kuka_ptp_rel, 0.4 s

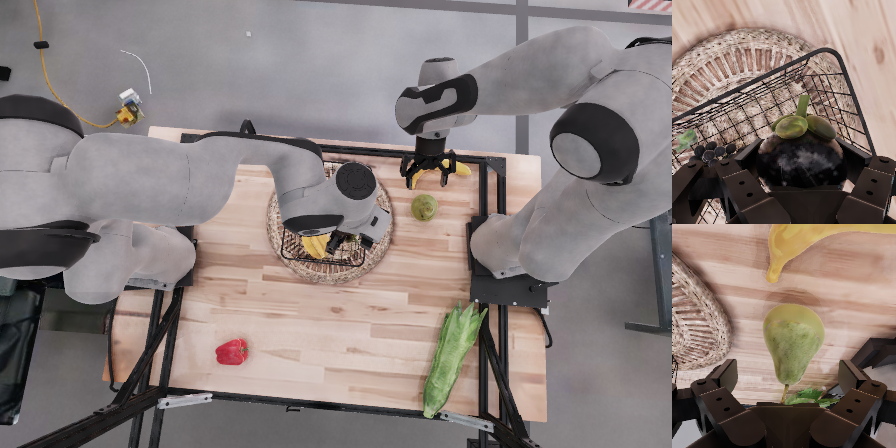R joints -28 6 -25 -153 26 118 -35, 165 -260 104, -67 -2 -74, 5 -100 -1, 85. L joints -3 4 6 -136 -7 136 -4, 28 -23 185, -8 5 -100, -85 51 10, 54. Camera -143 2 1130, 20 -1 -98, -4 -100 0

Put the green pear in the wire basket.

R: PTP_REL {A1 0.73, A2 3.59, A3 2.11, A4 -1.80, A5 5.01, A6 4.34, A7 -3.25}
L: PTP_REL {A1 0.44, A2 6.04, A3 -0.67, A4 -0.38, A5 -2.56, A6 6.02, A7 2.57}
L: GRIP(14.3)
